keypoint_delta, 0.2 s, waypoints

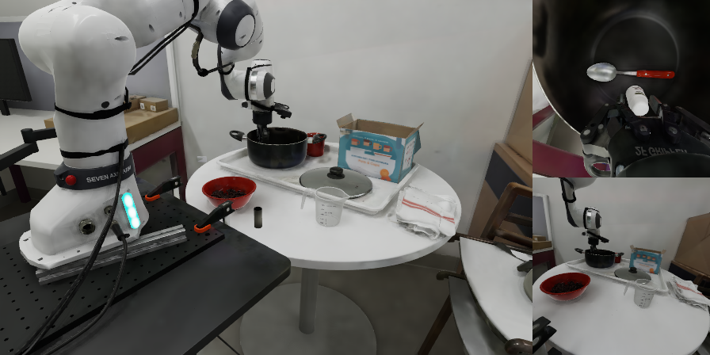R -16 432 1238, 0 100 0, 19 0 -98, 60. Camera 482, 0 40 91, 100 0 0

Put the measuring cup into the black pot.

R500468497499501503501499494
